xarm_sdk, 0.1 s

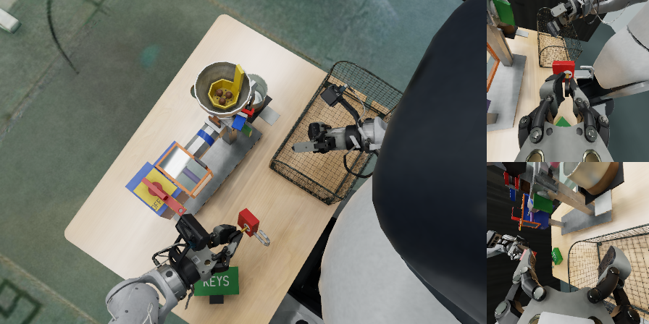R 237 -169 201, 79 44 -43, -8 -61 -78, 121. L 242 96 248, -33 -89 -31, -91 22 36, 7. Camera 220 101 1107, 11 -17 -98, -84 -54 0
right.set_servo_cartesian([236.8, -169.1, 200.7, -118.5, -26.8, -47.2])
right.set_gripper_position(850)
left.set_servo_cartesian([241.6, 95.7, 248.0, 130.8, -61.8, -57.8])
left.set_gripper_position(48)

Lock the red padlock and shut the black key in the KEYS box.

right.set_servo_cartesian([224.9, -180.5, 213.8, -111.0, -27.2, -46.0])
left.set_servo_cartesian([239.3, 91.2, 253.2, 118.5, -58.1, -40.1])
left.set_gripper_position(0)
